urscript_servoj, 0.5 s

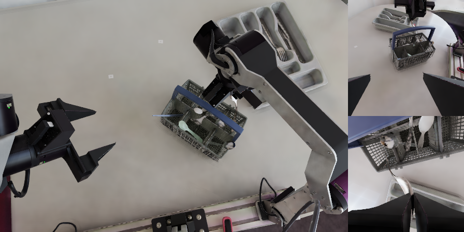R joints 23 106 99 -81 18 -96, 346 -214 201, 14 -30 -94, 88 47 -2, 4. L joints -12 76 78 -62 36 44, 273 125 293, 28 -65 -70, -92 -40 1, 87. Camera 151 -11 761, 25 -5 -97, -19 -98 0
servoj([0.4022, 1.8532, 1.7233, -1.4083, 0.3145, -1.6717]) # right
rq_move(244) # right
servoj([-0.2106, 1.3302, 1.3598, -1.0895, 0.6259, 0.7649]) # left
rq_move(0) # left

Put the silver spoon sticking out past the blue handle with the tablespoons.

servoj([0.2523, 1.8255, 2.0759, -1.5567, 0.1665, -1.7623]) # right
rq_move(255) # right
